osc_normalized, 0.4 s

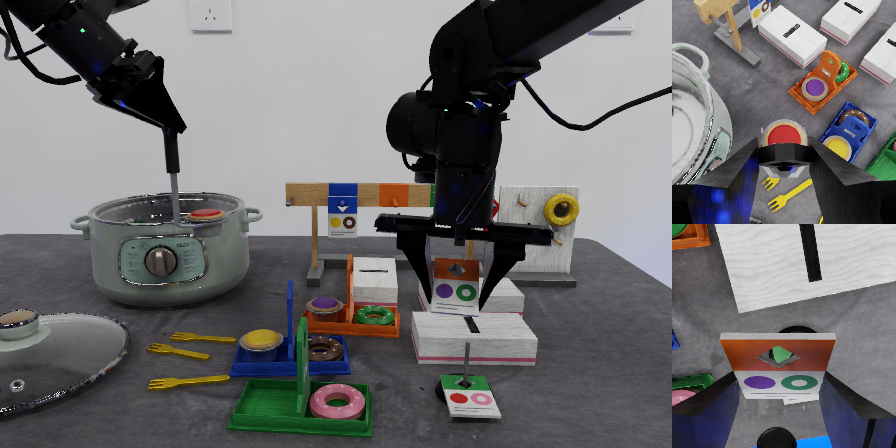R 270 -127 103, 9 0 -100, -23 -97 -2, 48. L 344 190 279, 47 -52 -72, -74 -67 0, 30. Camera -224 -15 309, 97 3 -25, 3 -100 0

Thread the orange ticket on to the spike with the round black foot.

[-0.247, -0.002, -0.180, 0.033, 0.192, -0.040, 0.88, -0.269, -0.162, -0.145, 0.003, -0.004, -0.324, 1.00]
